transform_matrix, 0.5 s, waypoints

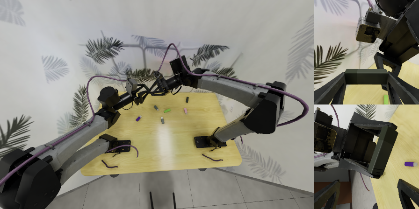R 233 64 265, -25 91 -34, 44 -21 -87, 79. L 268 100 259, 56 -83 -2, -82 -56 9, 54. Camera -46 61 645, 48 -5 -88, -5 -100 3
right matrix: 0.862 0.440 -0.252 0.233 0.370 -0.207 0.906 0.064 0.346 -0.874 -0.341 0.265; gripper: 0.079
left matrix: 0.080 -0.822 0.564 0.268 0.035 -0.563 -0.826 0.100 0.996 0.086 -0.016 0.259; gripper: 0.054

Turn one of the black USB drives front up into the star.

right matrix: 0.888 0.327 -0.322 0.209 0.362 -0.067 0.930 0.083 0.283 -0.943 -0.178 0.323; gripper: 0.073
left matrix: -0.370 -0.853 0.369 0.202 0.145 -0.445 -0.884 0.106 0.918 -0.273 0.288 0.322; gripper: 0.047
